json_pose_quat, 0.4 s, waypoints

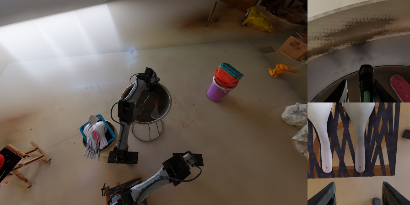R -225 140 438, -7 13 -99, 95 32 -3, 51. L 505 40 517, 33 -25 -91, -58 -81 1, 27. Camera -133 8 1352, 52 2 -85, 3 -100 0
{"right": {"position": [-0.225, 0.140, 0.438], "rotation": [0.066, -0.583, -0.809, -0.032], "gripper": 0.051}, "left": {"position": [0.505, 0.040, 0.517], "rotation": [0.067, 0.930, -0.300, 0.200], "gripper": 0.027}}

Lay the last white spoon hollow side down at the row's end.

{"right": {"rotation": [0.065, -0.583, -0.809, -0.031]}, "left": {"position": [0.499, 0.042, 0.531], "rotation": [0.070, 0.930, -0.298, 0.205], "gripper": 0.028}}
